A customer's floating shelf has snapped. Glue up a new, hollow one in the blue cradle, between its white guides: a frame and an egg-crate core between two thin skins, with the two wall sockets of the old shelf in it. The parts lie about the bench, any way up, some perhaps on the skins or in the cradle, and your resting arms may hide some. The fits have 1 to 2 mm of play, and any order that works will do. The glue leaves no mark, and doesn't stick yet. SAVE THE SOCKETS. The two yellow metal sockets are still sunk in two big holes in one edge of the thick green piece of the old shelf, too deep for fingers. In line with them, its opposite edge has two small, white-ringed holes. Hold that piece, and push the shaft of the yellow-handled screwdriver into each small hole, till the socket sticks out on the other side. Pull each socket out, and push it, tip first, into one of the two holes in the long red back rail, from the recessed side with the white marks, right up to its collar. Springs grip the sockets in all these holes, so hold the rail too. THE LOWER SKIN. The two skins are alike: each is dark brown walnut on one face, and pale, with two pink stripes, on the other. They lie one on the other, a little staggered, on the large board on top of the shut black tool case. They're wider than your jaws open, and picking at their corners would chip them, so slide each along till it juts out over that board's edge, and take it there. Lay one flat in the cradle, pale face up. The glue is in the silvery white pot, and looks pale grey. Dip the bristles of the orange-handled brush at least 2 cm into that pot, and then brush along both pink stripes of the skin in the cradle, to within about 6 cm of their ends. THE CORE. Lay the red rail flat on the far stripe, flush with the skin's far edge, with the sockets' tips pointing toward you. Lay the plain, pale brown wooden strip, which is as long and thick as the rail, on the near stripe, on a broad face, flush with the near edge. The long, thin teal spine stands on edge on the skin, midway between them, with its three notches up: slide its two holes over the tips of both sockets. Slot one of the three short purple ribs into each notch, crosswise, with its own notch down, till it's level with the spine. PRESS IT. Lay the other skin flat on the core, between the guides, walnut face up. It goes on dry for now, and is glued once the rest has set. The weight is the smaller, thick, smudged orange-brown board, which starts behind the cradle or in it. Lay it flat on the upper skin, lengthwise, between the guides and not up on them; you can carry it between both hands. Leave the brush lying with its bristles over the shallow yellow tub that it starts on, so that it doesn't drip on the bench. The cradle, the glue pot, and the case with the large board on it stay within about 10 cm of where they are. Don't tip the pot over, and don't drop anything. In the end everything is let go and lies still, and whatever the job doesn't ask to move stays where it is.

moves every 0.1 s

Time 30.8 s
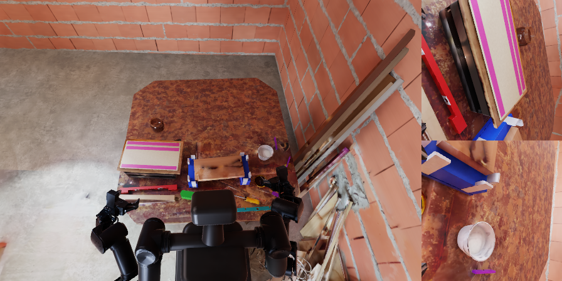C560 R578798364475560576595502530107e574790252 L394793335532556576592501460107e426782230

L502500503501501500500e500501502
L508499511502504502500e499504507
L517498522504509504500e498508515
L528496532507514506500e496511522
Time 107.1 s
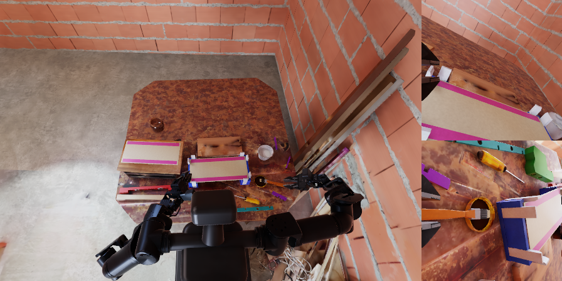C560 R606816356420559514519503598027e629731291 L468789362536532588543578454014e394774251

R504458504
R500473505
R500488505
hold
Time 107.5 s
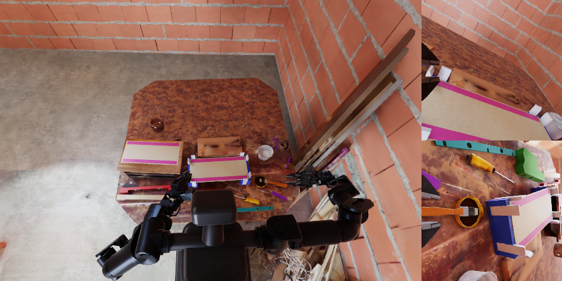C560 R606807357420558515520501598027e631727285 L468789362536532588543578454014e394773251

hold
hold
R494501498499500497500 L499499498497502501507
R489502496498500494500 L499497496494504501507
R491498498500500497500 L498495499497502500505
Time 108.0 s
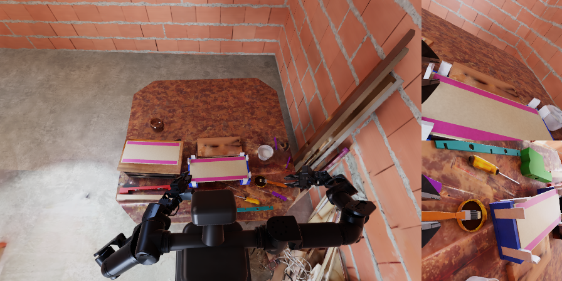C560 R604808355423563514520502598027e632725282 L468788361538536585541576449020e392772252

R491497499500501497508 L498496499497502500508
R489500496499501494508 L498499497495504501507
R486498496499500494505 L497498497495504501505
R486498496499500494500 L497498497495504501500e498498499
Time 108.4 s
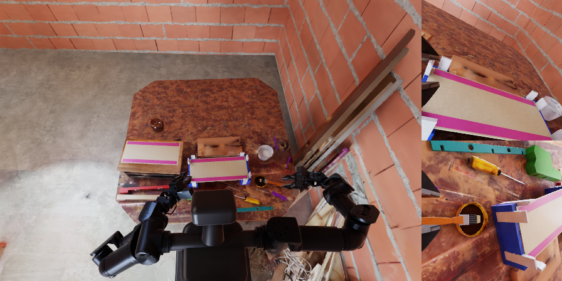C560 R600809353429570513521502598034e632723277 L467788360543543579537572441027e390770253

R491498498 L498498498497502500500e502501497
R491497498500501497500 L499499499497502500507
R490500497499501495500 L500501497495503500507
R485499496499500494500 L498499498495504500505
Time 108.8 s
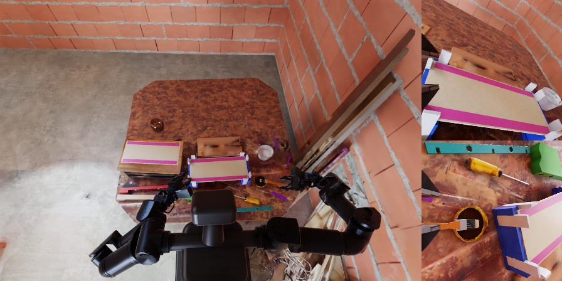C560 R596809352435575513522502598034e633722273 L467789358546548574535567435033e389770253

R485500496498501494500 L497500497495504501500
R486499495499500495500 L497500498496504501500
R487499495499500494508 L498501497495504500507e500499499
R486500495498501494508 L497502497495504501507e500500499
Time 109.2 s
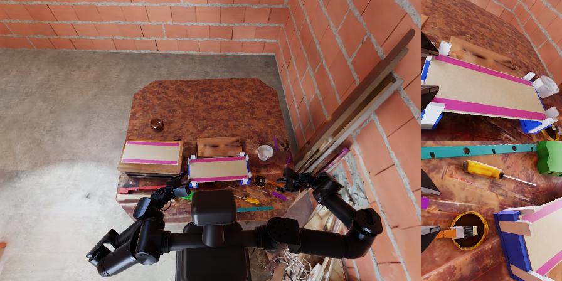C560 R591810349442581512523503597038e633720270 L466789356551554567530562427038e388768254

R485499496499500494505 L497503497495503500505
R486500496499500494500 L498503497495504500500
R486500496499500495500 L497503497495504501500
R486500495499500494500 L497503498495504501507
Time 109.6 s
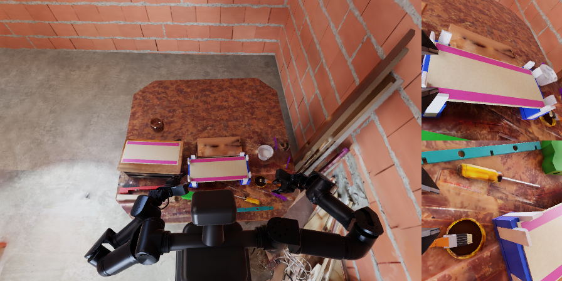C560 R586811347450586511525502597041e633720270 L466791354555560559525556421042e387768255

R486500495498500494500 L498504498494504501507
R485500495498500494500 L497504498494504501505
R485501496499500494500 L497503498495504501500
R485500496499499495500 L497503498496503500500
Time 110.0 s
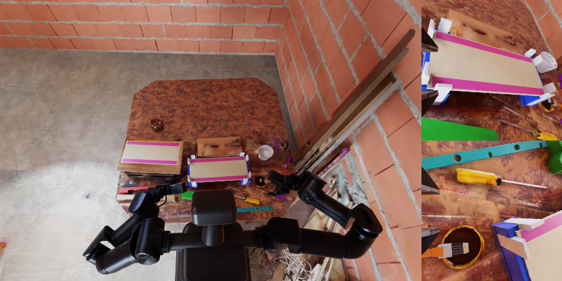C560 R581811344458590509526503596041e633720271 L465793353558565550520549415047e386767258

R486500496499499495500 L498504497495504500500
R485501497499500494500 L498506496494504501500
R484502496498500494500 L497505498495504501500
R483501495498499495500 L498506497494505501500
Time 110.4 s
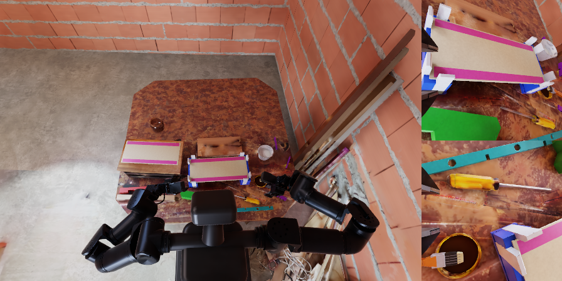C560 R576812342467594507527503596041e633721276 L465795351560569540514541410047e385766260

R486500497499499496500 L498505498495504501500
R486501497499500495500 L499505498496503500500e501502504
R486502496499500494500 L499507496495504500500e501502504
R483502495499499495500 L499507497494504500500
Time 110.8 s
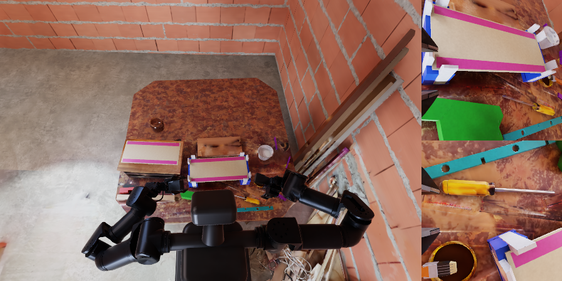C560 R571813340475597506529502596041e632722283 L464798349562572531508534406047e384766262

R484503496498499495500 L499507497494504501500
R486502497498499495500 L499506497495504501500
R486502498499499495500 L499508496494505500500
R486503497499500494500 L498512495493506500500
